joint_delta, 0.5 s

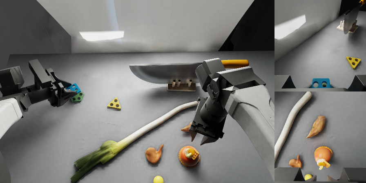R joints 16 116 104 -78 0 37, 331 -131 124, 0 0 -100, -37 -93 0, 23. L joints 19 126 83 -3 61 44, 515 286 55, 60 -72 -35, -77 -63 -3, 37. Camera 142 32 736, 49 2 -87, 5 -100 0

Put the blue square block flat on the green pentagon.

R500500500500500500499 L494529485527485495463
